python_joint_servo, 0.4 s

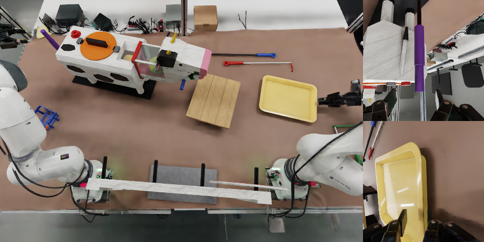R joints -48 36 -7 -111 44 102 -65, 398 -806 50, 21 76 -62, -17 -59 -79, 31. L joints 14 41 47 -73 -81 65 -57, 623 794 368, 38 -82 -42, 91 42 1, 59. Camera -85 10 1040, 35 2 -94, 0 -100 -2
right.servo_j([-0.831, 0.623, -0.126, -1.934, 0.775, 1.773, -1.132])
right.gripper.move(0.031)
left.servo_j([0.247, 0.717, 0.816, -1.278, -1.420, 1.134, -1.000])
left.gripper.move(0.059)

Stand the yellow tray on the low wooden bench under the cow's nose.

right.servo_j([-0.813, 0.609, -0.114, -1.994, 0.802, 1.826, -1.152])
right.gripper.move(0.030)
